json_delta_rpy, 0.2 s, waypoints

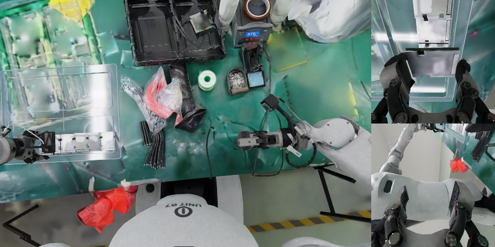R 253 -153 267, -9 99 -14, 2 -14 -99, 74. L 235 513 96, 2 -21 -98, -100 -5 -1, 73. Camera 287 -13 977, 3 2 -100, -1 -100 -2

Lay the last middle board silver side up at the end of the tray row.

{"right": {"position": {"x": -0.1, "y": 0.0, "z": -0.1}}, "left": {"position": {"x": -3.1, "y": 30.9, "z": -12.8}, "rotation": {"roll": 5.3, "pitch": 0.7, "yaw": 0.0}, "grip": 0.27}}
